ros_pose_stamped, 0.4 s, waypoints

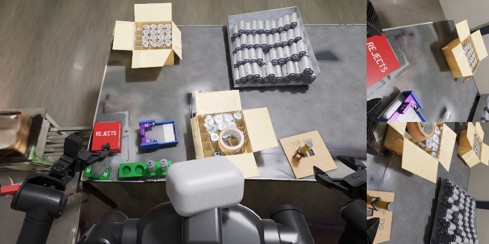R 271 -444 263, 75 31 -58, 38 -93 0, 92. L 388 379 200, 81 -23 -54, -38 -90 -19, 92. Camera -38 29 1153, 46 2 -89, 1 -100 -1
right_pose: {position: {x: 0.2712, y: -0.4441, z: 0.2632}, orientation: {x: -0.873, y: -0.170, z: -0.448, w: 0.089}}
right_gripper: {position: 0.0924}
left_pose: {position: {x: 0.3877, y: 0.3792, z: 0.2004}, orientation: {x: 0.848, y: -0.220, z: 0.482, w: 0.013}}
left_gripper: {position: 0.0924}

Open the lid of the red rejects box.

left_pose: {position: {x: 0.3875, y: 0.3691, z: 0.1622}, orientation: {x: 0.874, y: -0.127, z: 0.469, w: 0.020}}
